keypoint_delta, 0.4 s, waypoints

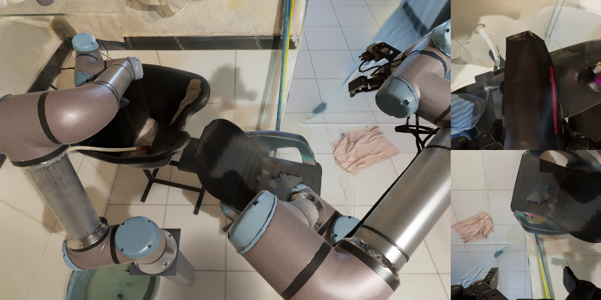R 411 571 558, -1 90 45, -100 -2 2, 88. L -542 839 822, -17 98 13, 60 0 80, 77. Camera 1689, -2 84 54, 100 2 0

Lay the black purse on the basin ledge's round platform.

L499514500477499472520499527
